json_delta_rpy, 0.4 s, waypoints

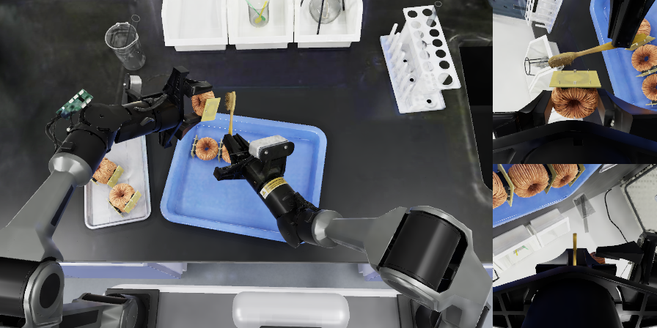R 329 85 142, 80 57 -17, -43 75 51, 4. L 385 145 202, 56 -58 -59, -51 33 -80, 53. Camera 2 4 856, 36 7 -93, 2 -100 -7

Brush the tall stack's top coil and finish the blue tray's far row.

{"right": {"position": {"x": 0.2, "y": -0.1, "z": 0.1}, "rotation": {"roll": 0.1, "pitch": -0.3, "yaw": 0.1}, "grip": 0.00}, "left": {"position": {"x": 0.6, "y": -2.8, "z": 21.3}, "rotation": {"roll": -1.6, "pitch": -2.6, "yaw": 0.5}, "grip": 0.14}}
